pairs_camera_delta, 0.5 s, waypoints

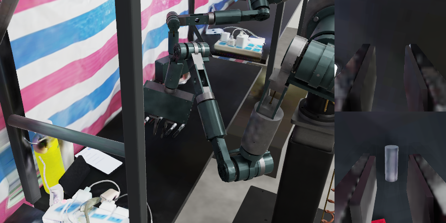R 21 -82 1594, -1 84 54, 72 -37 59, 18. L -25 62 1219, -21 80 57, 95 30 -6, 17. Camera 816, 1 -84 -54

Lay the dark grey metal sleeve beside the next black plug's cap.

R: position x=+1 y=+7 z=+8 rotation rx=+0.0 ry=-0.2 rz=-0.4 grip=+1 | L: grip=+1
